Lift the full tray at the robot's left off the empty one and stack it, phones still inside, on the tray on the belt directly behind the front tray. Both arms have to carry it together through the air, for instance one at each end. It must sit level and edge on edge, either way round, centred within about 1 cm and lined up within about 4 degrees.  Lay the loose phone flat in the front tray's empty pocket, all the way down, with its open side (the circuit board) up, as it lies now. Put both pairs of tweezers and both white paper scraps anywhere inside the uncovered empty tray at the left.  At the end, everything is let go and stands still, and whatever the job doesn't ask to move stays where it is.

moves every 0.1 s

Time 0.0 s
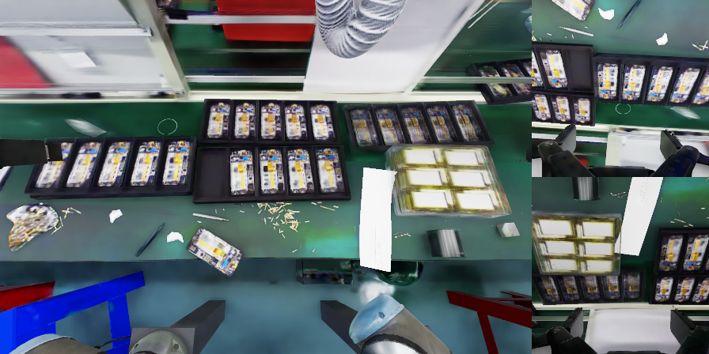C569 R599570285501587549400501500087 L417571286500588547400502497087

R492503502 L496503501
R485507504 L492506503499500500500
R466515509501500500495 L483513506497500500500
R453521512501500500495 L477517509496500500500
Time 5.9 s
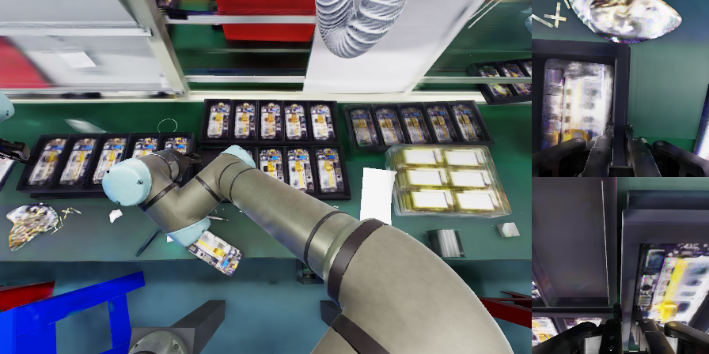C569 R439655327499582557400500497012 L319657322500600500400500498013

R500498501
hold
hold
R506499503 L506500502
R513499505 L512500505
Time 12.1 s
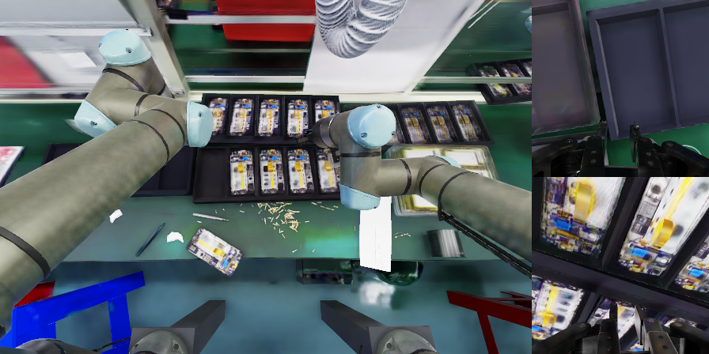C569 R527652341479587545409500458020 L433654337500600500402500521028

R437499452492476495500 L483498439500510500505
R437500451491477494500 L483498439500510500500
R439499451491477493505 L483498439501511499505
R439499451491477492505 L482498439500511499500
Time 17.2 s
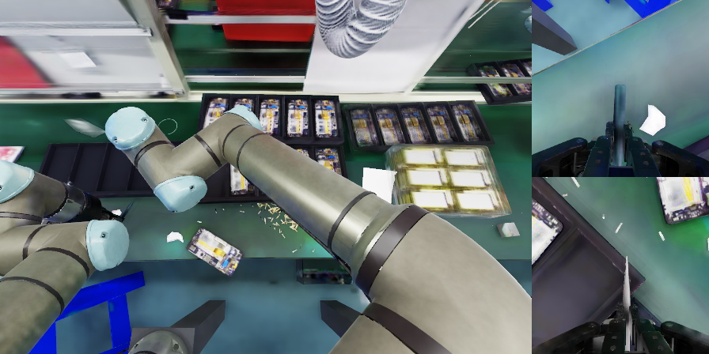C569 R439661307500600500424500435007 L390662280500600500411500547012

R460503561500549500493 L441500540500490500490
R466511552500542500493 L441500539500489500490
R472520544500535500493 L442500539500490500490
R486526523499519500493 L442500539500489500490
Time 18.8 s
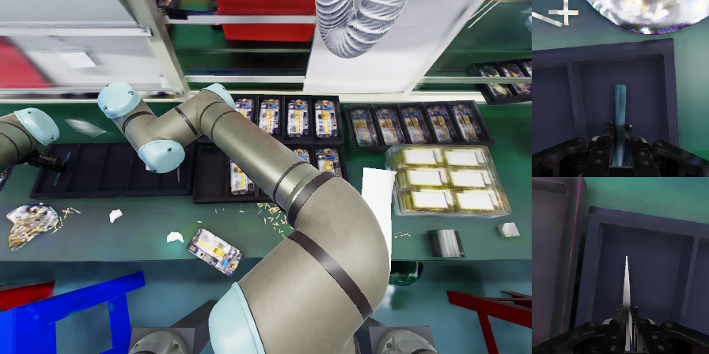C569 R426670326500600500401500483007 L332670320500600500401500511011

hold
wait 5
R500500500500500501514 L500500500500500500514
R500500500500500501513 L500500500500500500513
R500492500500500500513 L500491500500500500513
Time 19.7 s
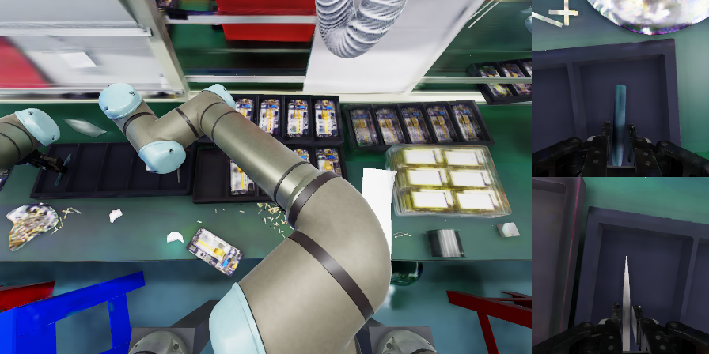C569 R426670326500600500401500483017 L332671320500600500401500511022

R500483501500500500505 L500483500500500500506
R511468498500500500504 L510466492
R521458495 L521456485
R543462491500500500514 L541464471500500500513
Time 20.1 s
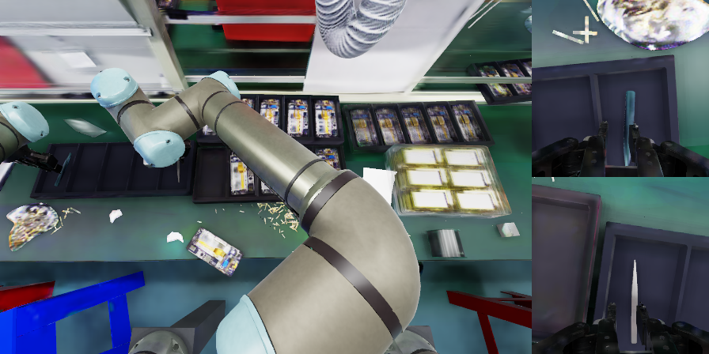C569 R431659325500600500401500483023 L337660316500600500401500511025

R557473488500500500510 L552480463500500500513
R568484486500500500520 L561494456500500500521
R569486486500500500512 L560495457501500500510
R569489486500500500521 L561497457501500500517
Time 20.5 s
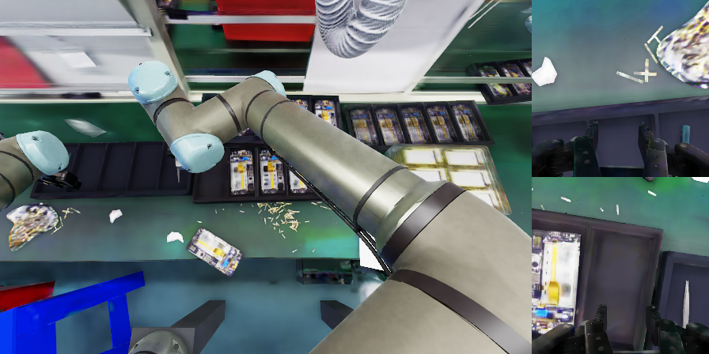C569 R455652320500600500401500483043 L359657301500600499401500511046

R569490485500500500511 L560498458501500500510
R569489485500500500520 L557502460500500500516
R569489485500500500513 L553504462500500500508
R569489486500500500521 L537509474500500500509
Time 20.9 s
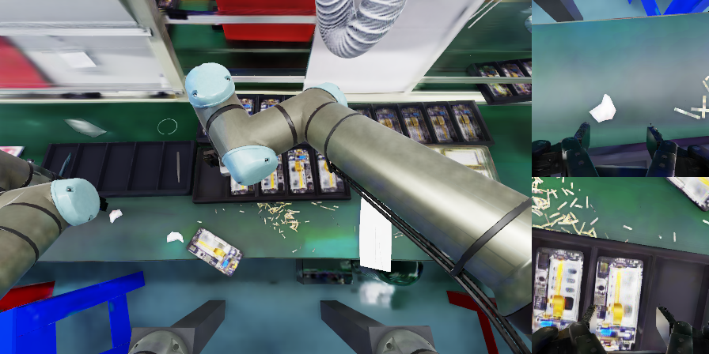C569 R480648314500600500401500483064 L379658286500600499401500511062

R569490486500500500512 L524511484
R565490487500500501519 L508509495
R560491487500500501510 L504503497
R544493490500501500511
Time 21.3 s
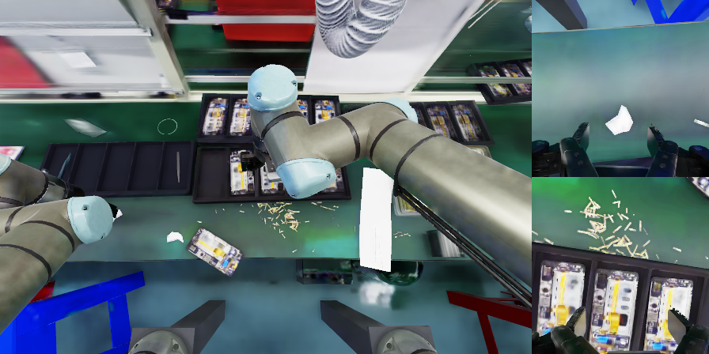C569 R503644309500600500401500483083 L383661283500600499401500511064

R531496493
R513499497
R506500498
hold
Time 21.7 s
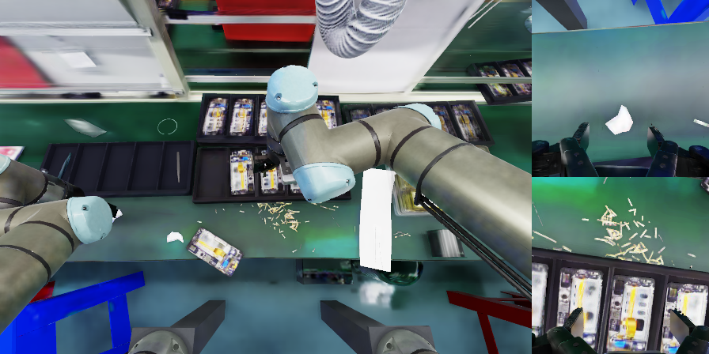C569 R509644308500600500401500484086 L383661283500600500401500511064

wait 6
L499507501500500500493
L499513501500500500493
L499526501500500500485
L499533501500500500491
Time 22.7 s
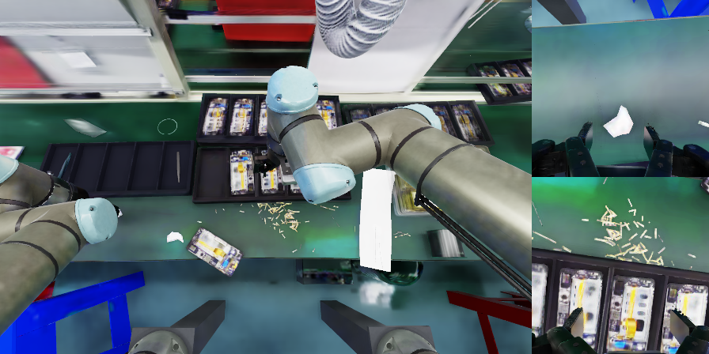C569 R509644308500600500401500484086 L382666284500600500401500511053

L499530501500500500492
L500521500
L500512500
L500509499
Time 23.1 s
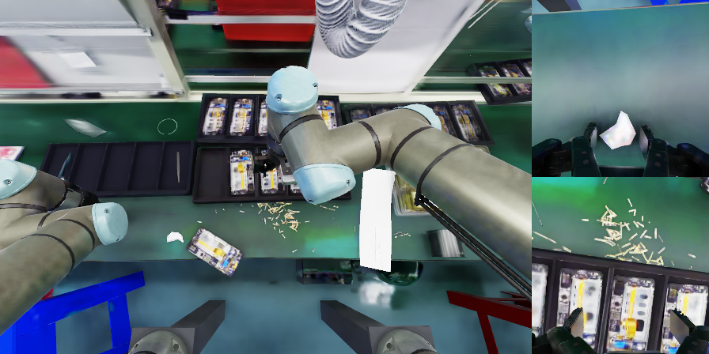C569 R509644308500600500401500484086 L382673284500600500401500511048

L500505500
L500503499
L500500500
L500499500
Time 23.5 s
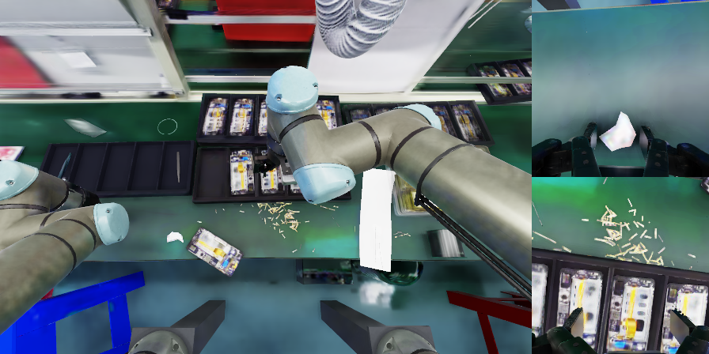C569 R509644308500600500401500484086 L382674284500600500401500511048

L500499499500500500481
L500499500500500500481
L500489500500500500481
L500479500500500500491
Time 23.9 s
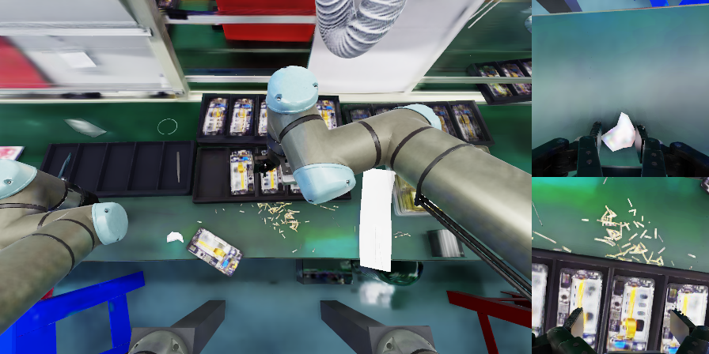C569 R509644308500600500401500484086 L382672284500600500401500511038

L500471501500500500461
L500472500500500500461
L500482501500500500461
L500492500
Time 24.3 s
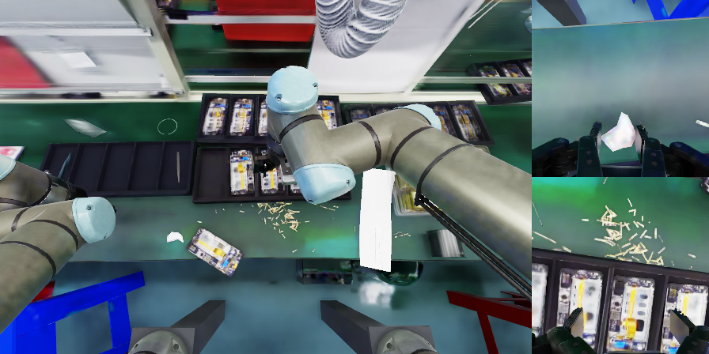C569 R509644308500600500401500484086 L382663284500600500401500511038

hold
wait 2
L500500508
L499500515
L497499534
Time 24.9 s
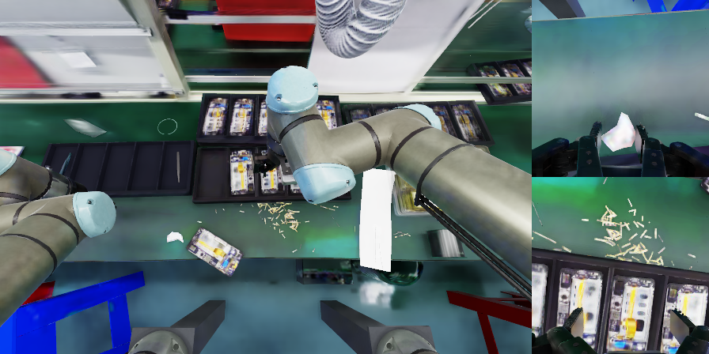C569 R509644308500600500401500484086 L382663288500600500401500511038

L496498547
L495499560
L495501562
L496513550
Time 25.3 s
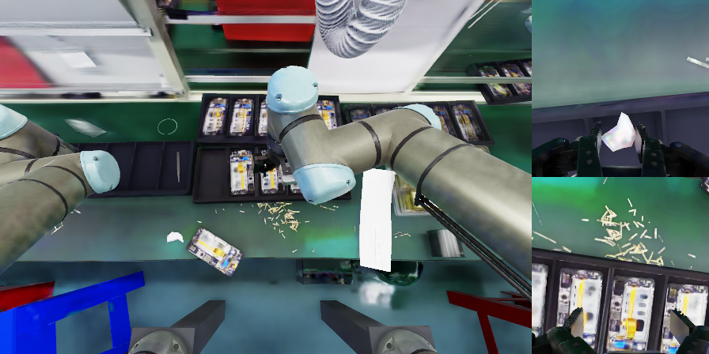C569 R509644308500600500401500484086 L380663308500600500401500511038

L497522537
L499525517
L500520508
L501511500
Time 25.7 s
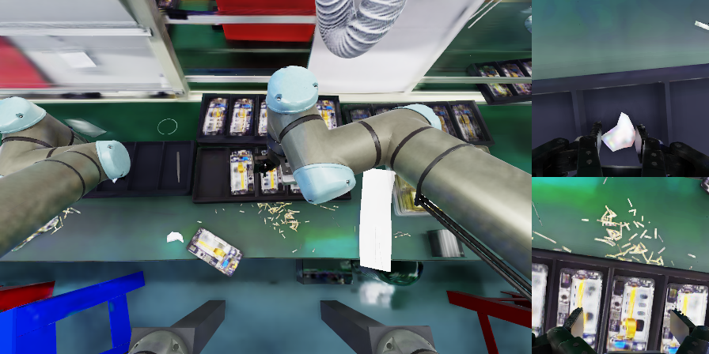C569 R509644308500600500401500484086 L379670315500600500401500511038

L501506499
hold
hold
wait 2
L500501500500500500514
